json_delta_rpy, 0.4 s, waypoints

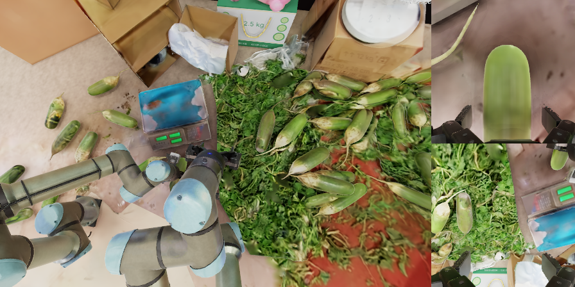R 368 -366 429, 48 -1 -88, 2 100 0, 87. L 265 -152 31, 0 1 -100, -11 -99 -1, 88. Camera 278 -426 1029, 17 11 -98, 16 -98 -8

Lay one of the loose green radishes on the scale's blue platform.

{"left": {"position": {"x": 0.3, "y": 0.1, "z": -5.9}, "rotation": {"roll": 0.0, "pitch": 0.0, "yaw": 0.1}, "grip": 0.54}}
